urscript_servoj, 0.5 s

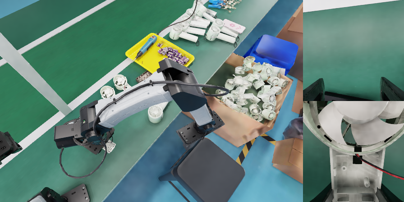R joints 76 116 92 -56 11 45, 134 93 78, 23 12 -97, 50 -87 1, 40. L joints 11 64 63 -79 -1 -4, 189 347 175, 18 5 -98, 25 -97 0, 61. Camera -125 6 698, 44 -24 -87, -48 -88 -1
servoj([1.3289, 2.0183, 1.6016, -0.9848, 0.1935, 0.7870]) # right
rq_move(152) # right
servoj([0.1892, 1.1092, 1.1002, -1.3743, -0.0131, -0.0624]) # left
rq_move(96) # left

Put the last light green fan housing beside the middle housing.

servoj([0.9975, 2.0494, 1.6036, -0.9146, 0.1509, 0.6048]) # right
rq_move(255) # right
rq_move(95) # left
